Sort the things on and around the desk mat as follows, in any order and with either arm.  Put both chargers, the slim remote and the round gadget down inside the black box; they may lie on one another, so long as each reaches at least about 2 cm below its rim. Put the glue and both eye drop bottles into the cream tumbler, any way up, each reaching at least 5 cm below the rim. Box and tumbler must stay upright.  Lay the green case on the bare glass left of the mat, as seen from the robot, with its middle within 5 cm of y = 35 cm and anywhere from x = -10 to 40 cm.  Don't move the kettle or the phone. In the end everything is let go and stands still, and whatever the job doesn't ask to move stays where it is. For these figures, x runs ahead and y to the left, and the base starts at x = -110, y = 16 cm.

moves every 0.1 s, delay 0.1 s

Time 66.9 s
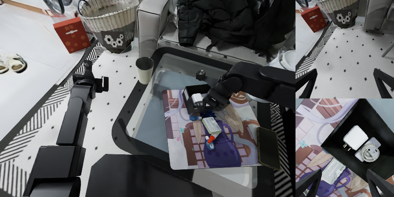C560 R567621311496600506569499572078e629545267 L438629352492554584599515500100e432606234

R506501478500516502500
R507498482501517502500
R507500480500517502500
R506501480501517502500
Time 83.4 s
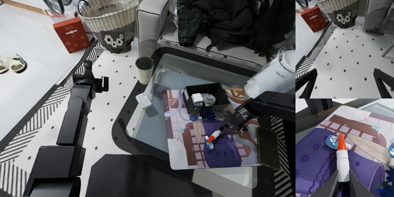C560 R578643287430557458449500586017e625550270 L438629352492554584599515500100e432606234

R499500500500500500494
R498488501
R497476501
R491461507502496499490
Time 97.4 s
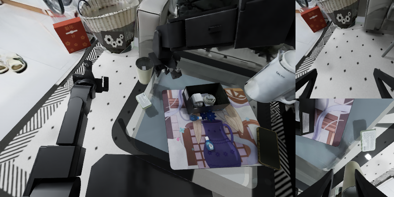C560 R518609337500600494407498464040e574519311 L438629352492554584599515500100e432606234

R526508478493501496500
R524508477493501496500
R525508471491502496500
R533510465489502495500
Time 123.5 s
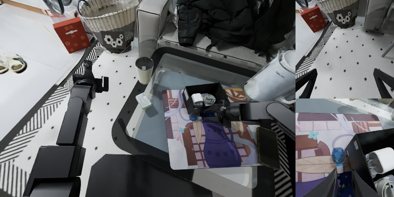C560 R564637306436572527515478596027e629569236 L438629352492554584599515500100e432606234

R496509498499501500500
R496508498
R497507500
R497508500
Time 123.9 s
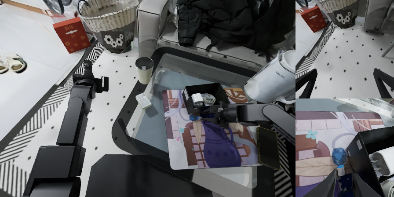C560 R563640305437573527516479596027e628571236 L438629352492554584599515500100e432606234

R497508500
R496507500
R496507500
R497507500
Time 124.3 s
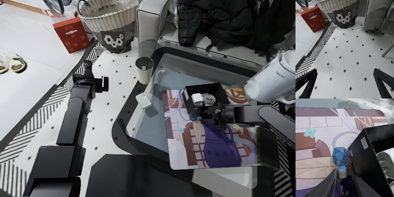C560 R562643305437573527516479596027e627572236 L438629352492554584599515500100e432606234

R497507500
R498504500
R498503500
R500500500
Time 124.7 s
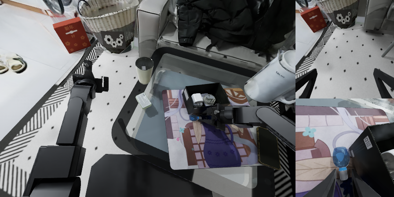C560 R562643305436572526516479596027e627573236 L438629352492554584599515500100e432606234

hold
R500499500
R501498500
R501498500
R502497500
R501497500
R501497500500500500490
R501498500500500500490
R501498501501500500478
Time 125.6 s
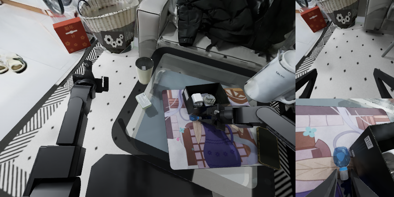C560 R562644305437573526516480597016e627573236 L438629352492554584599515500100e432606234

R501498500501500500484
R501498500500500500488
R501498500500500500488
R501497501501500500488
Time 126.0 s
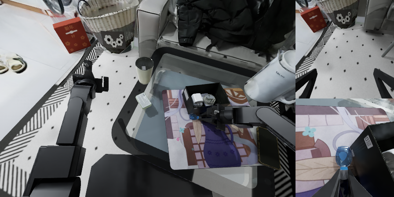C560 R562644305437573527517479596013e627573236 L438629352492554584599515500100e432606234

R501485500
R501473500
R498459500
R504448507504499500490
R502443512504495498490
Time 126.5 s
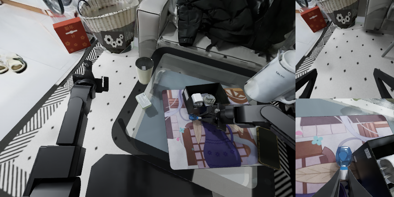C560 R560635303436573524517483597013e629570236 L438629352492554584599515500100e432606234

R494443514504491497490
R486446525506486496490
R483455525505482494490
R479468524503482494490
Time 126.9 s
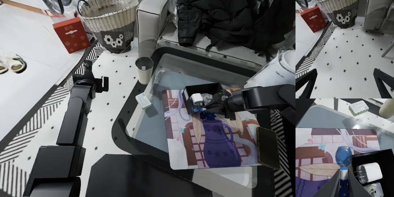C560 R558618308439578513498481598013e629565245 L438629352492554584599515500100e432606234

R476479522502482494490
R474485520501482495490
R476484522502482494490
R479484524503483493490e479480550
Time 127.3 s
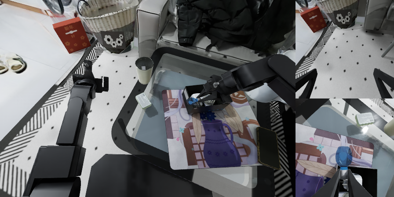C560 R549612314445583498470483594013e623562263 L438629352492554584599515500100e432606234

R480484523504483493490e478475549
R482485522504482492490
R479485521504482493490
R474484521504482495490e470475542
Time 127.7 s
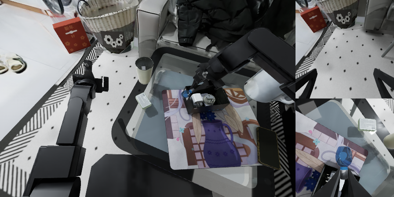C560 R543608321457589488445484582013e614554281 L438629352492554584599515500100e432606234

R474481521504482495490e473459543
R483481522506482492490
R479483521506482493490
R479487517506481492490
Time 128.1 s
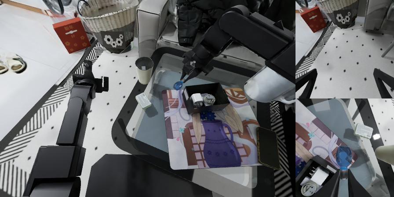C560 R534602329466592483426485565013e602539296 L438629352492554584599515500100e432606234

R480487519507481492490e462440530
R482488520507482493490e460443525
R485489522507482492490
R483492522508482493490
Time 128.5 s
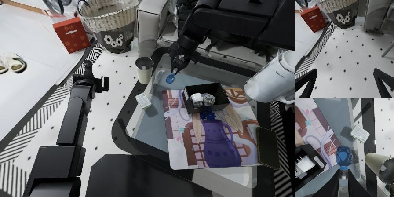C560 R525599336478596483410487542013e588521306 L438629352492554584599515500100e432606234

R481494520508482493490
R481494520508483495490
R481493522508483495490
R482495522508483496490
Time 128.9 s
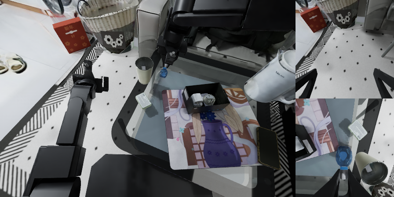C560 R517598343489599488402491516013e573513311 L438629352492554584599515500100e432606234

R480495523509483496490
R481497522509484497490
R480497522510483497490
R481498522509483498490
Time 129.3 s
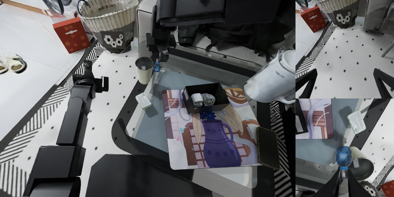C560 R509599351494600497401494490013e562510312 L438629352492554584599515500100e432606234

R481499521508485499490
R489497516506491499490
R492499513505493499490e495507501
R491500512505492499490e497509501
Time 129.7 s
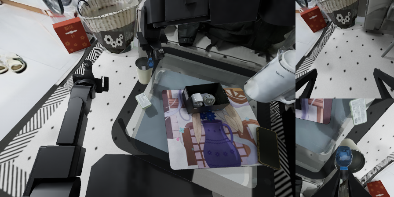C560 R505599358498600506404500471013e555510313 L438629352492554584599515500100e432606234

R485502508503494502490
R483500505503493502490
R486496506503495502490
R491497507502496502490
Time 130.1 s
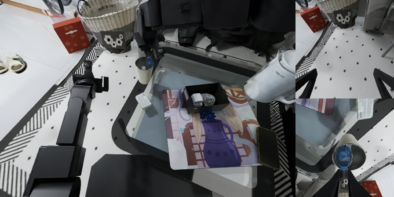C560 R501601360496600509407500463013e553513313 L438629352492554584599515500100e432606234

R493499507503496501490e501508500
R492500506503496501490e501509501
R487500501500496503490
R491496503501497502490
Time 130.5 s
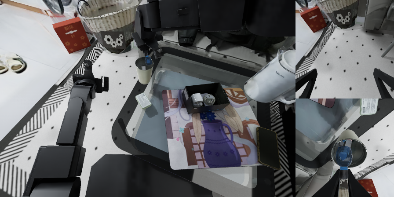C560 R500602362496599511410501457013e553515313 L438629352492554584599515500100e432606234

R492494504
R494494502
R494494501
R494494501
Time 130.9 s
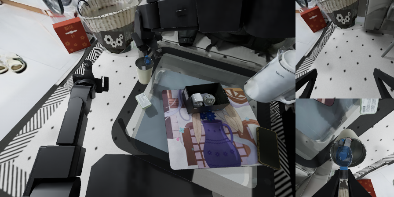C560 R499602363496599512410501457013e552515313 L438629352492554584599515500100e432606234

R494495501
R494494501
R494494501
R494494501
R494494501
R494495501
R495495501
R496496500
R497497500
R497497500
R497497500
R497497500
R497497500
R498498500
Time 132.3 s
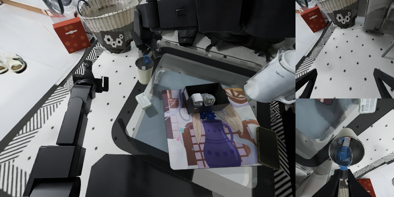C560 R498601363495599512410500456013e552515313 L438629352492554584599515500100e432606234

R498499500
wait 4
R499502500
R499505500
R499507501
R500510500
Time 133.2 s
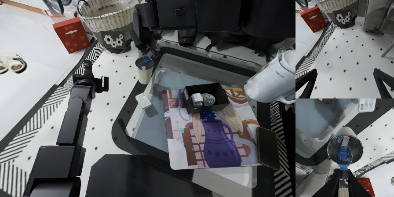C560 R497601363494599513410500456013e551516313 L438629352492554584599515500100e432606234

R501512499
R502511499e503513500
R502511499e503513500
R501512497
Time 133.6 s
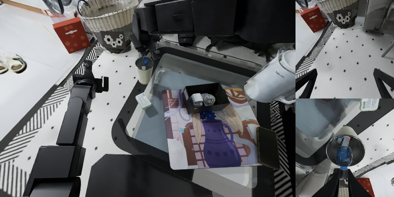C560 R496605363494599513411500455013e551519313 L438629352492554584599515500100e432606234

R504511500
R504509502
R503510501
R502512500
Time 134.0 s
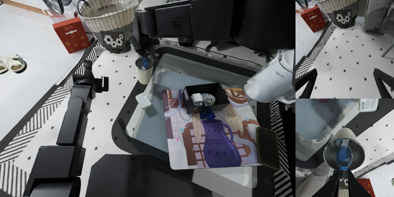C560 R497607363494599513410500456013e551521313 L438629352492554584599515500100e432606234

R502511499
R503511499
R503511500
R503512499
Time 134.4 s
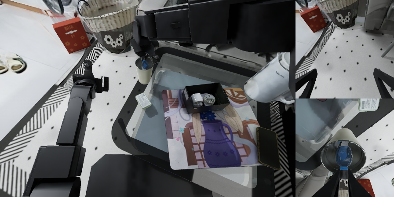C560 R497610363493599513410500456013e550523313 L438629352492554584599515500100e432606234

R503513499
R503513499
R504513500e501512499
R504511499e502511499
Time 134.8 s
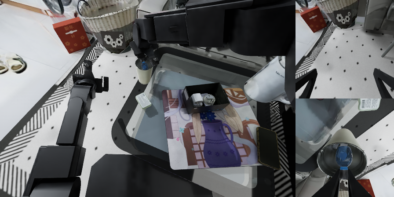C560 R497613364494599514411501455013e550525313 L438629352492554584599515500100e432606234

R502511497
R503509500
R503509501
R502511499
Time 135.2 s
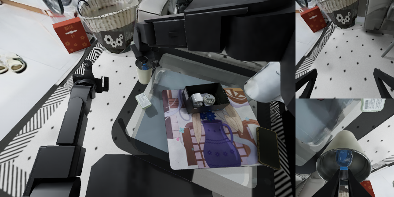C560 R497615363494599513410500456013e549528312 L438629352492554584599515500100e432606234

R501512498
R502512499
R503510500
R503510500
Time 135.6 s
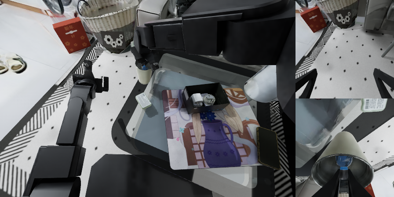C560 R497618363494599513410500456013e549530312 L438629352492554584599515500100e432606234

R503510499
R502512499
R503513498
R504513499
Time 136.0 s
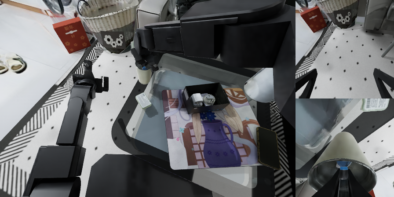C560 R496621363493599513410499456013e548532312 L438629352492554584599515500100e432606234

R504511499
R504508500
R503505499
R503505499
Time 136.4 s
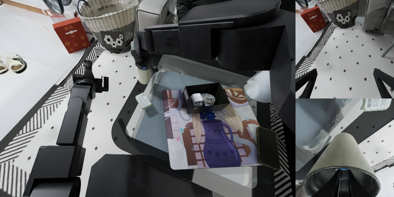C560 R497622363493599513410499456013e547534312 L438629352492554584599515500100e432606234

R503505499e503506499
R503505499e503505499
R502505496
R503503498
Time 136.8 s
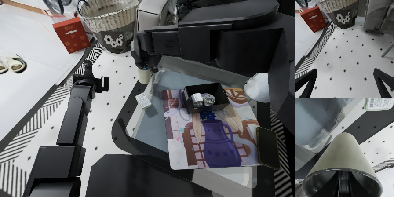C560 R497623363494599513411501455013e547534311 L438629352492554584599515500100e432606234

R503503499
R503502499
R503502499
R503502499
R503502499
R503502499
R503502499
R503502499
R502502499
R502502499
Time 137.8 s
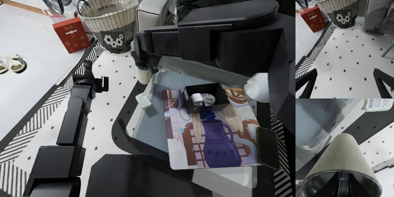C560 R497623363494599513410500456013e547535311 L438629352492554584599515500100e432606234

R501502499
R501502499
R501502499
R501502499
R501502499
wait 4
R501500500500500500514
R501500500500500500511
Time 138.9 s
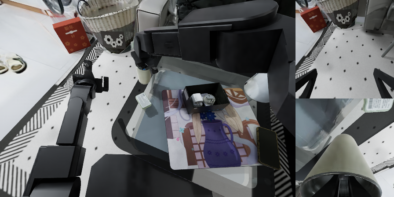C560 R497623363494599513410500456013e547535311 L438629352492554584599515500100e432606234

R500500499500500500510
hold
hold
hold
